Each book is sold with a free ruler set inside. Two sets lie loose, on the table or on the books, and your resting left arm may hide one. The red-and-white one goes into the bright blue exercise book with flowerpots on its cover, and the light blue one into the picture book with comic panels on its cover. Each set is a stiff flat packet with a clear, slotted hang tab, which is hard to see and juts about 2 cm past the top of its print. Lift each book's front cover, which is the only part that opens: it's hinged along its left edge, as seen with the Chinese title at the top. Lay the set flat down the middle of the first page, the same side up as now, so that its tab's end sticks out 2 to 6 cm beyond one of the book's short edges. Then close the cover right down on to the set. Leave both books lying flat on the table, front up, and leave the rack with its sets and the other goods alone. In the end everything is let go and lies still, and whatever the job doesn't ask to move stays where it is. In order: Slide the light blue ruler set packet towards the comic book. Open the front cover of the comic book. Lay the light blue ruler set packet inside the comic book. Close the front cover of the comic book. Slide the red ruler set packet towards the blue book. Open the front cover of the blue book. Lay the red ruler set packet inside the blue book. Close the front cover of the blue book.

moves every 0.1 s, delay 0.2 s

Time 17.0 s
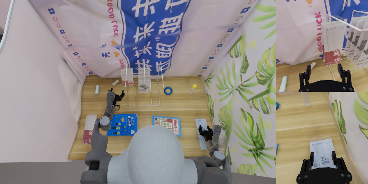C567 R614791305507557582600501491047e589719181 L462755363519527594598502480071e436746222

R501508494
R502507494500501499500
R501507495
R502507495
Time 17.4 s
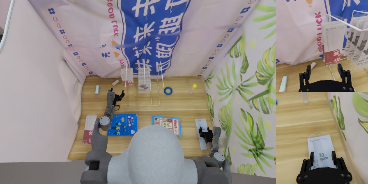C567 R615794303507557582600500491047e588718180 L462755363519527594598502480071e436746222

R501505496
R500502498
hold
hold
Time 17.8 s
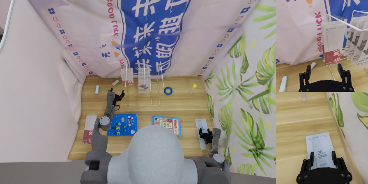C567 R615796301508557582600500490047e588719180 L462755363519527594598502480071e436746222

R499504500
R498506500
R498507501
R500507501
R500505501
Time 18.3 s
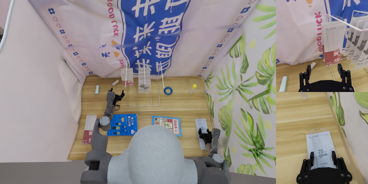C567 R615798301508557582600500490047e588719181 L462755363519527594598502480071e436746222

R500503501
R500502500
R500502500
R500503500
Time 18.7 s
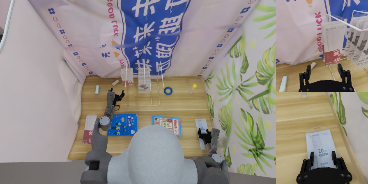C567 R615799301508557582600500490047e588720181 L462755363519527594598502480071e436746222

R500503500
R500504499
R500500500
hold
